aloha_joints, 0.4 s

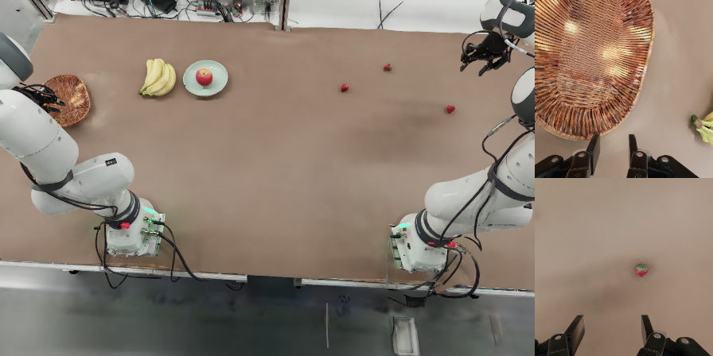R joints -6 6 -11 -113 2 118 -3, 551 -684 250, -4 1 -100, -25 -97 0, 59. L joints 29 12 23 -130 -47 128 42, 386 865 121, 36 -33 -87, 60 -63 49, 30. Camera -263 25 1120, 37 1 -93, 6 -100 1
[0.508, 0.203, 0.399, -2.268, -0.820, 2.240, 0.728, 0.36, -0.108, 0.109, -0.195, -1.974, 0.037, 2.054, -0.055, 0.70]

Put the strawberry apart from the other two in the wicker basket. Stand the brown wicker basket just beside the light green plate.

[0.751, 0.469, 0.442, -1.947, -0.921, 1.965, 0.832, 0.36, -0.179, 0.342, -0.212, -2.016, 0.114, 2.357, -0.112, 0.71]
